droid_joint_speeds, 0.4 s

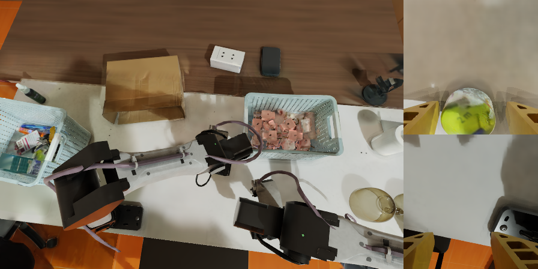R joints 79 67 47 -71 0 64, 29 -148 98, -1 -1 -100, 27 -96 1, 49. L joints -62 111 71 -46 -7 -54, 189 3 20, 15 -1 -99, -13 -99 -1, 56. Camera 53 0 719, 31 6 -95, 8 -100 -4

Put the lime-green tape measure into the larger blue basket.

[0.00, 0.00, 0.00, 0.00, 0.00, 0.00, 0.47, 0.00, 0.00, 0.00, -0.01, 0.00, 0.01, 0.39]
